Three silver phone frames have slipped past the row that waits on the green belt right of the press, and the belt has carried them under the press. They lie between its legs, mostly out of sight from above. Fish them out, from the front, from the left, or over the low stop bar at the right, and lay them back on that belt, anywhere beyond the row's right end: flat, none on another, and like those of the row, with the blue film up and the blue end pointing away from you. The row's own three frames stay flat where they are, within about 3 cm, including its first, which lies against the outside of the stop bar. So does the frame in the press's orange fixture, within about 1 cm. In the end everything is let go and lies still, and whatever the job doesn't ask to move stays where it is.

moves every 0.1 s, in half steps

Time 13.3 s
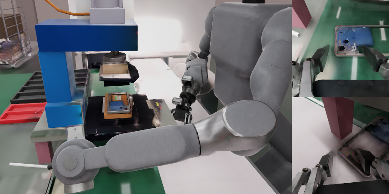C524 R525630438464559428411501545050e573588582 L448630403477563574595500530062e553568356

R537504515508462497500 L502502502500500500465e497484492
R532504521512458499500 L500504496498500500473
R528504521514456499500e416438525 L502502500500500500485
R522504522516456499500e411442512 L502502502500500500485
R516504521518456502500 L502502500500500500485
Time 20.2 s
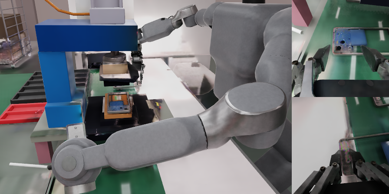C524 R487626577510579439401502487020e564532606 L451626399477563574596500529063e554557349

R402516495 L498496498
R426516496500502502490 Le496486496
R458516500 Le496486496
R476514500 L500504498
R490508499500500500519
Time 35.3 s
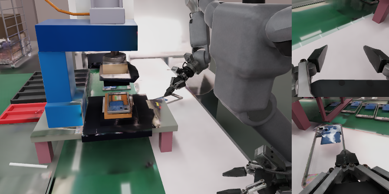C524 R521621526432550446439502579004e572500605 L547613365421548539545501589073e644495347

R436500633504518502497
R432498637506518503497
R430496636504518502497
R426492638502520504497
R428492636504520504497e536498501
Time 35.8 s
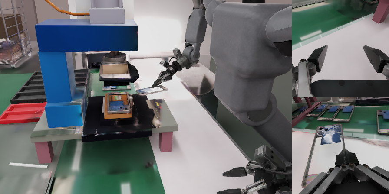C524 R507621555425551457452502587004e580494603 L547613365421548539545501589073e644495347

R430494636504520504497
R430494636504520502497
R430496636502518502497
R428492632502518502497
R428496632504518502497e511528509
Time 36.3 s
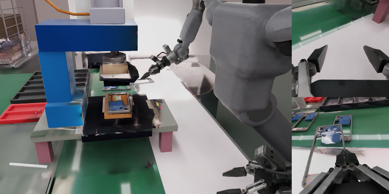C524 R489620592418551473469501595004e582497604 L547613365421548539545501589073e644495347

R427494626504518502497e509534511
R411502601502518502497
R395508575502514502497
R385512534500510504497
R384516516500508504497
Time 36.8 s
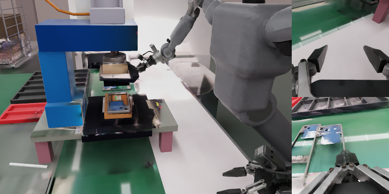C524 R467624610416551484481500598004e580508607 L547613365421548539545501589073e644495347

R405518502
R425518503500504502497
R455518506
R472514502
R488510503502500502519
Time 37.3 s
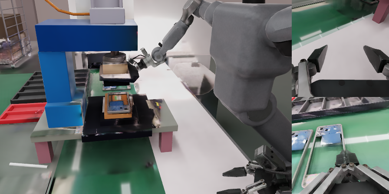C524 R454629610415551485483500599005e574518608 L547613365421548539545501589073e644495347

R494504503502500502519
R498500504500502500516
R500500504500502500505
hold
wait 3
R502488498502498500500
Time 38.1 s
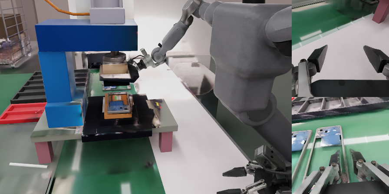C524 R454628611415550486483500599021e574518608 L547613365421548539545501589073e644495347

R504474496504496500500
R506464478518482504500
R509462463530470505500
R513466441541456510507
R516470429551446513507
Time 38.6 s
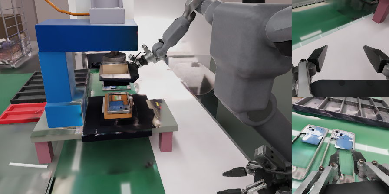C524 R457621602418551477458473587025e578512608 L547613365421548539545501589073e644495347

R519478419553442515510
R517478417553440517507
R517484417550438520509
R513482415546438522506
R515488415546438524507
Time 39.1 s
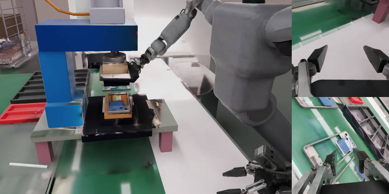C524 R462618580428554457432433530037e579509608 L547613365421548539545501589073e644495347

R512486413546438526505e490494497
R510486413544438528506e488498499
R512490409542436530500
R510494409539436534500
R504492404537434537500
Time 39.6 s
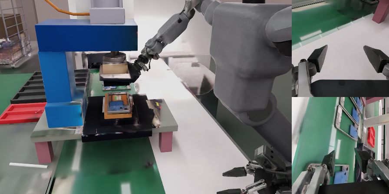C524 R467617558443557441456418462043e577511608 L547613365421548539545501589073e644495347

R501488402533434539500
R499488402531434541500
R499490402528434543500
R499490400524434542500
R497492397522432546500
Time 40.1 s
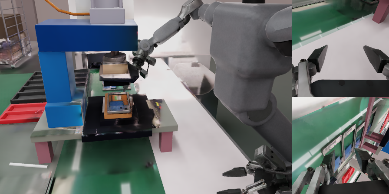C524 R470617536462559429513428432043e572521608 L547613365421548539545501589073e644495347

R493492397520432548500
R491492397516434548500
R489492395514434547500
R489496395512434545500e446598471
R490496391508436545500e439600463
